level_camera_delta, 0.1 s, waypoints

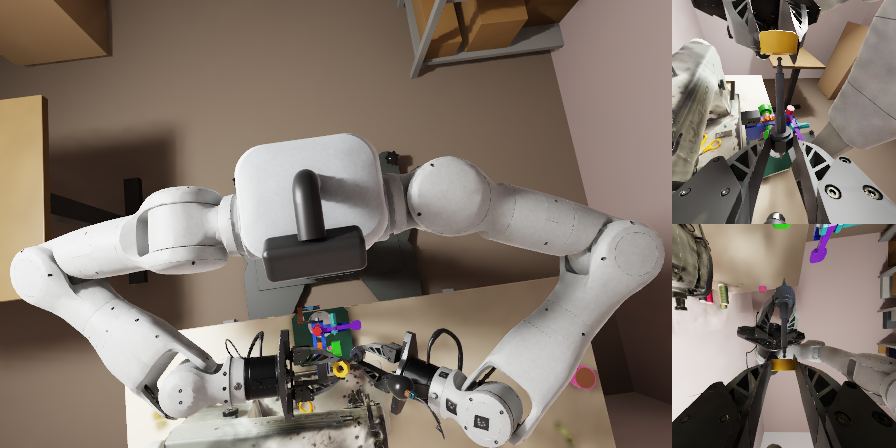R 8 716 -145, 99 15 8, -7 -6 100, 28. L 48 797 -137, -78 58 23, 17 -16 97, 28. Camera 1047, 0 99 16, 100 0 0

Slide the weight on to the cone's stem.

R509524504501499499472 L500501500500500501472
